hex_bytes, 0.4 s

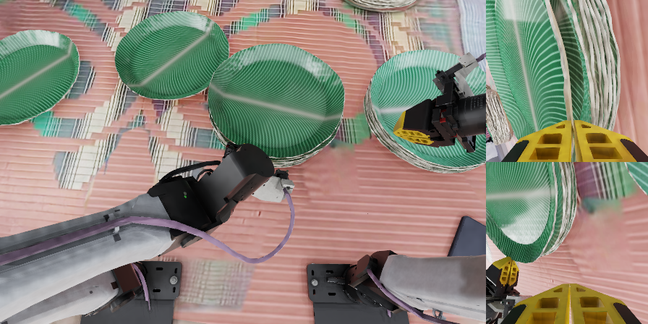R 277 390 205, -55 81 20, 75 59 -29, 0. L 8 473 190, 31 64 70, -24 76 -60, 2. Camera 557, -2 94 35, 100 2 0

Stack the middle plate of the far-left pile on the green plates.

800800800800800800FFF7FD81C8168078017FDE08
